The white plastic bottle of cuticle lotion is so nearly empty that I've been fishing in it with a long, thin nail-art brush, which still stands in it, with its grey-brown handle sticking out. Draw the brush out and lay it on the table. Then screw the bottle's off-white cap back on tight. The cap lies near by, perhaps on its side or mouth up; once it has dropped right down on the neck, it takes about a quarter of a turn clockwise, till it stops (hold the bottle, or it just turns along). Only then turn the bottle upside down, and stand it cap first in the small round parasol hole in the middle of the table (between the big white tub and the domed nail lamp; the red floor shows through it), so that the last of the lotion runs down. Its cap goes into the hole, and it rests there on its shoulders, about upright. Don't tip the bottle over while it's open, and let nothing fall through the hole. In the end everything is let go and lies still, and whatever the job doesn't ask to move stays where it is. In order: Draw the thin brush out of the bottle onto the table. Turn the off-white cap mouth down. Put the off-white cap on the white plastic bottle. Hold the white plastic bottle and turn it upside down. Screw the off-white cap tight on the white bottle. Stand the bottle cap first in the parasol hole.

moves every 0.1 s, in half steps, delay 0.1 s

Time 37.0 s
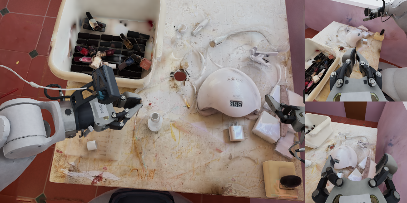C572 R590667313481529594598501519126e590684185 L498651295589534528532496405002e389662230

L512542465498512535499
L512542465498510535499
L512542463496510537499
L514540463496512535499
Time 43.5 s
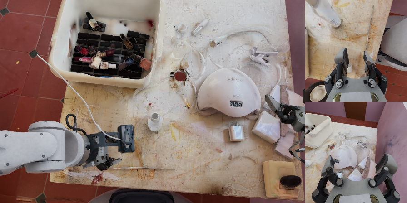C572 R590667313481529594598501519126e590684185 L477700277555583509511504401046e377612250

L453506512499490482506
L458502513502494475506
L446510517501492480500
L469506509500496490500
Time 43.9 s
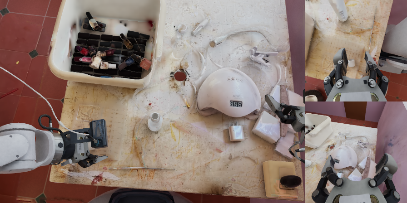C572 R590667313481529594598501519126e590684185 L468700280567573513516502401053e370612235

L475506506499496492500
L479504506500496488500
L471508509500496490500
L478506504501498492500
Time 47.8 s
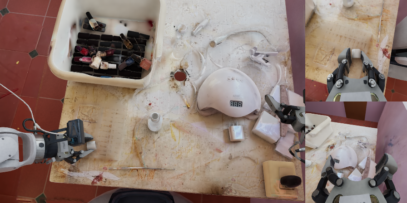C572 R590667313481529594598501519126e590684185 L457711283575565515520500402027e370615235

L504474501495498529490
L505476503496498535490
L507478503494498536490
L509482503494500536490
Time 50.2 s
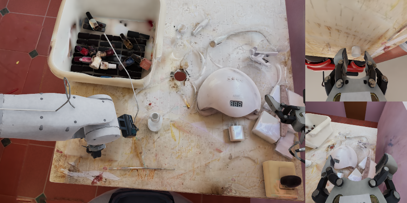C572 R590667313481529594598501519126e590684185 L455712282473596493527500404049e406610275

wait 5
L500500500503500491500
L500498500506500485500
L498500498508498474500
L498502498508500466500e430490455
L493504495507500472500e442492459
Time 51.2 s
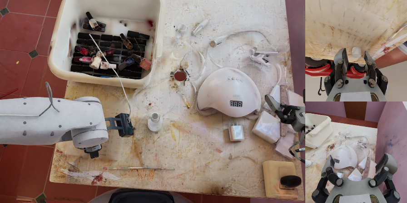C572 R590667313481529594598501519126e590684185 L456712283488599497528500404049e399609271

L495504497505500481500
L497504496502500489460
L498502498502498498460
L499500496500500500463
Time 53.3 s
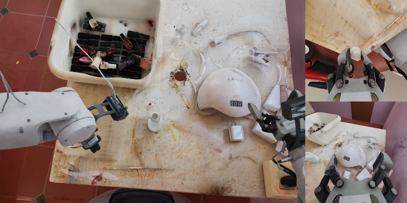C572 R576670308471525593596501529108e585684178 L461695284499600499558500419028e391603265

R452514482502490502500 L524474510502486498490
R452514482501490504493 L529480513502486500490
R439516478502488502493 L541480515500478500490
R429520474504486501495 L550476518500478500490
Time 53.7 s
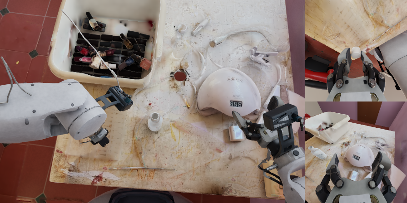C572 R565673304464522590593501537102e581684173 L467690286500600500569500428028e395601267

R450514482502490502500 L533484513500486500490
R452516482501490504492 L535486512502486500490
R441516477505488503493 L543482513500478500490e540486520
R430522471503486504500 L554478517500478498490e546484523
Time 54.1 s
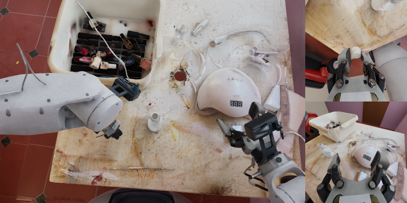C572 R554676300456519588590501544095e578683169 L474686289500600499579500439028e401601272

R452516480500490502500 L534484519502486500490
R454516479502490502493 L535488514502486500490
R445522473504488501493 L545486515502480500490
R435530466503484504495 L554482517502478500490
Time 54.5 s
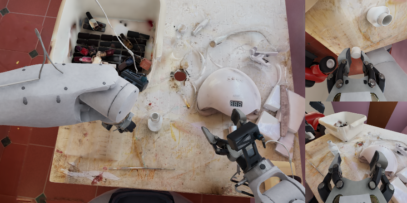C572 R543679296449516585586500551089e575682165 L482683292499600500587500450028e408599275

R458522477500490502500 L537488512500486498490e534486510
R460524478500492502494 L537492514500484498490e536486510
R449528472503488504495 L542494521502478502490
R439536466501484504500 L552492520502478500490
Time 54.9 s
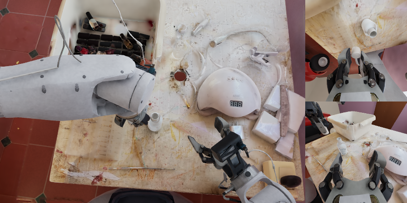C572 R533684291443514581581500558082e573680161 L490681295500600500593500463028e416597278

R460526478500490502500 L537494512500486498490
R458528489500492502500 L535498512500486500490
R448534495502492502500 L539500514500482500490e562444496
R445536497502492502500 L534498523505484503490
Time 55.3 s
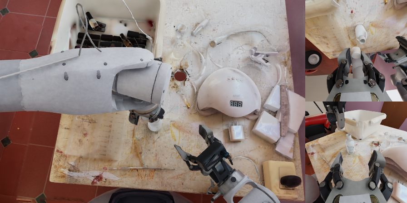C572 R523690287437512576577499564081e572679160 L499681296501600498597498476028e425595279

R469520499 L515498518505492503490
R477514508 L510500509502496502490
R476516516500498502500 L509500505502494500490e523474492
R474518517 L511500504e525470492
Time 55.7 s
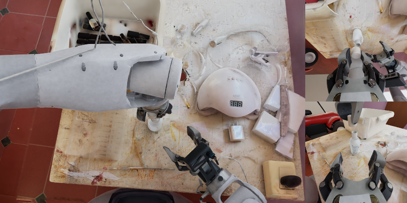C572 R517695288434511575575499566081e570681162 L503680298500600499598499482028e432590279

R482516515 L504498510502498502490
R484510511 L505500505
R489508508 L505500503
R491506508 L504500499e522472488
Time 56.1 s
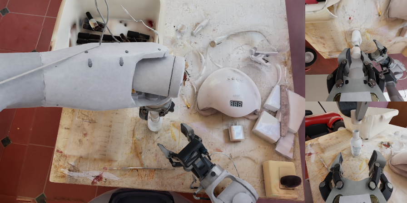C572 R513697290434511574574500567081e568684166 L504680300500600500599500484028e435585277

R491506510 Le526464485
R491506510 L495498507
R491506510 L499500504
R493506507
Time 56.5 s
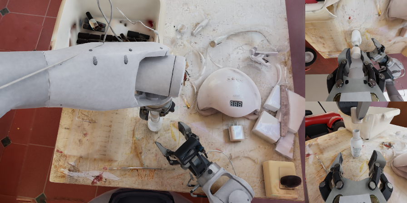C572 R511699292434511574574500567081e568685167 L504680300500600500599500484028e438582276

R497504505 Le520476486
Le518476487
L493498507
hold
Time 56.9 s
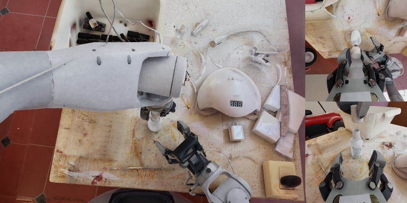C572 R511699292434511574574500567081e567685168 L504680300500600500599500484028e439580275

hold
hold
hold
hold
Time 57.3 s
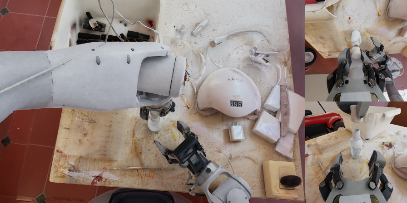C572 R511699292434511574574500567081e567685168 L504680300500600500599500484028e439580275

hold
hold
hold
R489504508
R481508517
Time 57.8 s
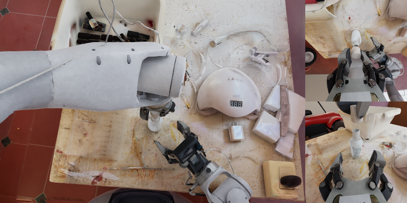C572 R510700293434511574574500567081e567686169 L504680300500600500599500484028e440579275

R476510524500498500487
R476510524500498500487
R479508522500500500492
R483506517
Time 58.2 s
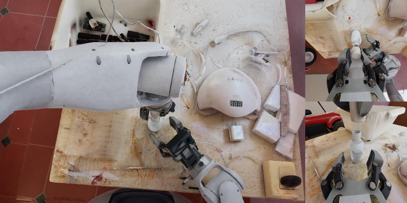C572 R506701297433510574574500567069e565688173 L504680299500600500599500484028e440579275

R486504513
R490504510
R491504510
R491504510
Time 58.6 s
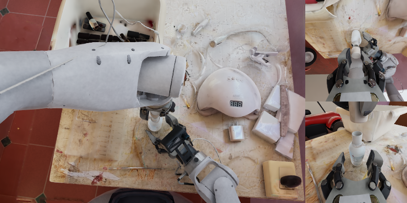C572 R503702300433510574574500567068e563689176 L504680299500600500599500484028e440579275

R490504510
R491504510
R495502505500500500460
R498500502500500500460
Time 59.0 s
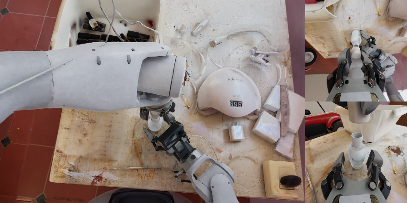C572 R502703302433510574574500567062e562690178 L504680299500600500599500484028e440579275

R500500500500500500460
R500500500500500500460
R500500500500500500460
R500500500500500500460
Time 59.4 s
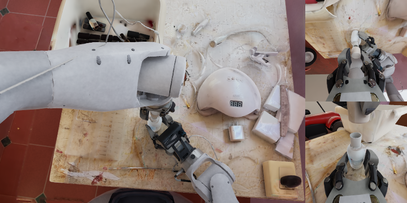C572 R502703302433510574574500567046e562690178 L504680299500600500599500484028e440579275

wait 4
L500506498
L499510496
L497510496
L497510496e522480488
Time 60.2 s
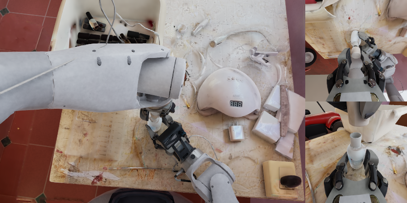C572 R501703302433510574574500567046e562690178 L504681299500600500599500484028e440579274

L498512498e528474485
L492512503
L494512501
L498510498
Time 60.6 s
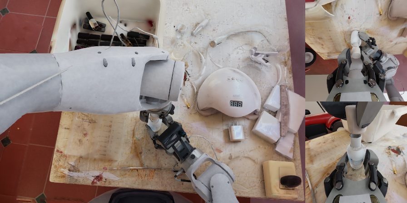C572 R501703302433510574574500567046e562690178 L504683299500600500599500484028e444577273

L500512498e521488490
L500512498e527486489
L498512502
L500512502
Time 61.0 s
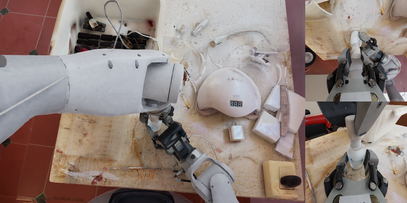C572 R502703302434510574574500567046e562690178 L504686298500600500599500484028e446576272

L500510500
L500510500
L500512500e517496495
L500514500e521496494
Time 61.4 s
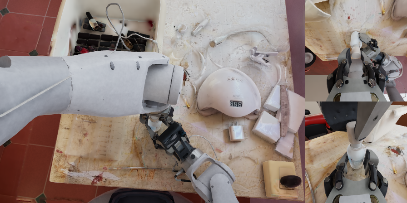C572 R502703302434510574574500567046e562690178 L504688298500600500599500484028e447577272

L498512502
L500510500
L500512502
L500500500
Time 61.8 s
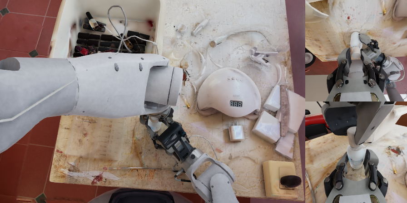C572 R502703302434510574574500567046e562690178 L504689298500600500599500484028e449576271

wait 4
L500500500500528500490
L500502500500556500490
L500504500500564500490
L500504500500564500490
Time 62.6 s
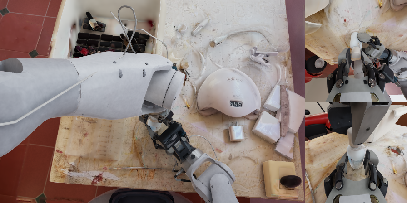C572 R502703302434510574574500567046e562690178 L504689299500600500591500458028e450575271

L500504500500564500490e497506505
L500502500500566500490e491510508
L502502498500564500490
L502502498500564500490
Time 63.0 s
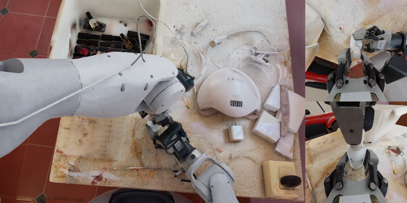C572 R502703302434510574574500567046e562690178 L503690299500600500555500416028e451575271

L502502500500564500490
L502504500500564500490e489510508
L502504500500564500490e486514513
L504506497498562498490
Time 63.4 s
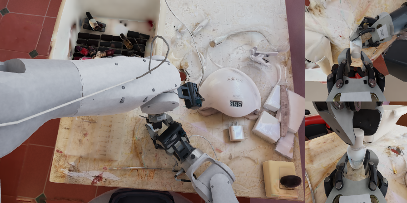C572 R502703302433510574574500567046e562690178 L503690299499600501507501400028e451576271

L504504499498562498490
L504504499498564498490
L504504497500536498490
L504502497500506498490e487510508
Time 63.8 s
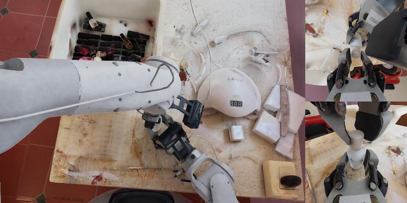C572 R502703302433510574574500567046e562690178 L503691299500600500469500405028e450577272

L504502497e489510508
L504504497
L500500500
hold
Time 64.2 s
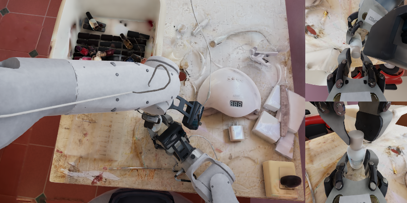C572 R502703302433510574574500567046e562690178 L503691299500600500468500405028e448578273

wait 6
L500500500500500502514
L500500500500500502513
L500500500500500500511
hold
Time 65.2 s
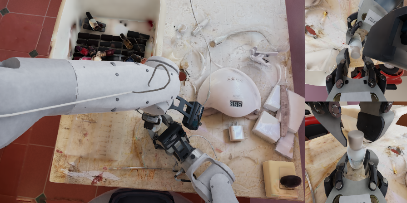C572 R501703302433510574574500567046e562690178 L503691299500600500468500405038e448578273

hold
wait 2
L500500500500462500500
L500500500500424500500
L497500505502416502500
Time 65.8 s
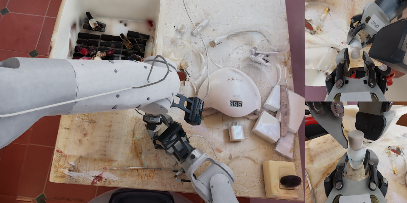C572 R501703302433510574574500567046e562690178 L504691298501600499488500401039e448578273

L497500505502416502500e480518514
L498500500500414502500e472526517
L503502493498412498500
L504500497500414498500
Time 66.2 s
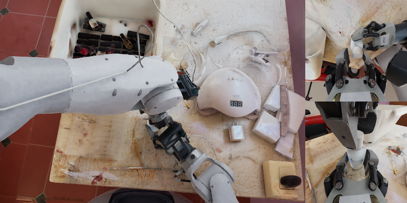C572 R501703302433510574574500567046e562690178 L503691299499600501551501414039e445581275

L502500500500414498500
L502500500500414498500e467536518
L502500500500414500500e463546520
L505500495498452498460
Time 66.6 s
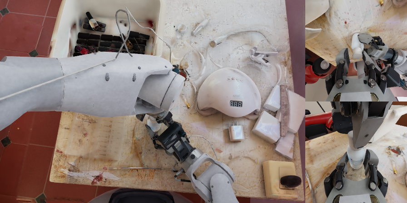C572 R501703302433510574574500567046e562690178 L503691299499600501593502464039e441586277

L504500497500492498460
L500500500500500498473
L500500500500500500473
L500500500500500500473
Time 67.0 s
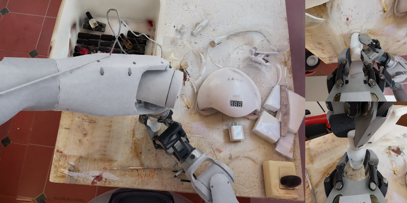C572 R501703302433510574574500567046e562690178 L503691299500600500597500476028e439588278

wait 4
L500500500500524500490
L500504500500548500490
L498504500500554502490
L498502500500554502490
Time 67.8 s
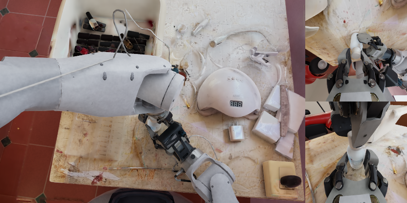C572 R502703302434510574574500567046e562690178 L503691299500600500589500455028e440586278

L498504500500554500490
L498504500500554500490
L498504498500554502490
L498502498500554502490e498506502
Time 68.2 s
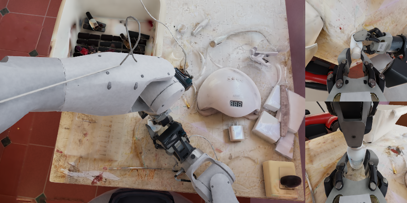C572 R502703302434510574574500567046e562690178 L504691299500600501563500423028e442584277

L498502498500554502490e493510505
L500502498498552500490
L500502498498554500490
L500500500500500500490
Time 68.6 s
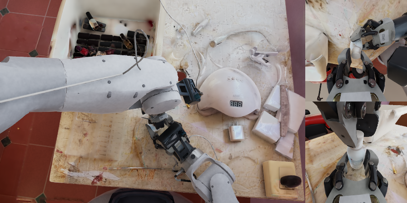C572 R502703302434510574574500567046e562690178 L503691299500600501527501404028e442585277

L500500500500500500490
L500500500500516500490
L500500500500506500490
hold
